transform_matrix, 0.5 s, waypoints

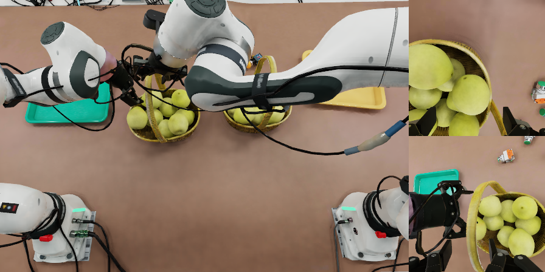R 351 170 328, 18 43 -89, 7 -90 -42, 56. L 410 253 161, 11 -33 -94, 98 18 5, 89. Camera -53 20 938, 35 1 -94, -1 -100 -1
right matrix: 0.982 0.070 0.176 0.351 -0.012 -0.905 0.426 0.170 0.189 -0.421 -0.887 0.328; gripper: 0.056
left matrix: -0.155 0.982 0.108 0.410 0.926 0.182 -0.332 0.253 -0.345 0.049 -0.937 0.161; gripper: 0.089

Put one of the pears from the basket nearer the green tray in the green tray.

right matrix: 0.982 0.056 0.179 0.361 -0.026 -0.904 0.426 0.196 0.186 -0.423 -0.887 0.277
left matrix: -0.155 0.982 0.107 0.410 0.926 0.182 -0.332 0.253 -0.346 0.047 -0.937 0.161
